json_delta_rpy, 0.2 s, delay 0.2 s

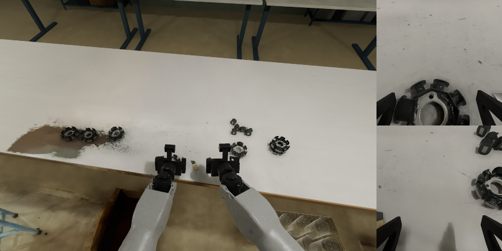R 537 -77 86, 79 3 -62, 3 -100 0, 89. L 560 138 44, 80 -8 -60, -9 -100 1, 89. Base. Head 0 53. Camera 158 58 836, 60 1 -80, 1 -100 -1

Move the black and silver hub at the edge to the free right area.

{"right": {"grip": 1.00}, "left": {"position": {"x": -0.6, "y": 24.8, "z": 11.8}, "rotation": {"roll": 0.0, "pitch": -0.3, "yaw": 1.0}, "grip": 1.00}}
